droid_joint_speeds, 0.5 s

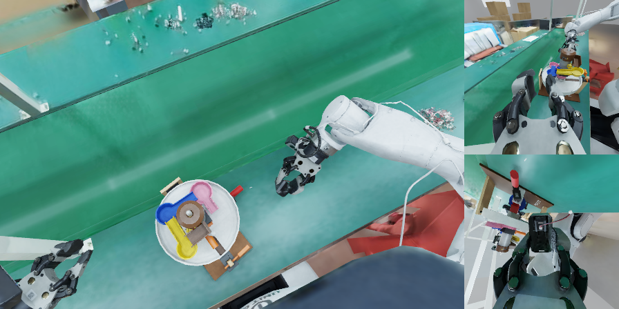R joints -24 -21 8 -92 64 48 62, 307 -204 139, -25 76 -61, -77 -53 -35, 37. L joints -101 -13 132 -110 39 -35 51, 346 271 331, 43 -90 -8, -90 -43 0, 19. Camera 216 4 910, 29 -14 -95, -44 -90 0

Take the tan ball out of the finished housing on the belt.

[0.23, -0.03, -0.16, -0.04, -0.71, -0.11, 0.19, 1.00, 0.00, 0.00, 0.00, 0.00, 0.00, 0.00, 0.00, 0.84]
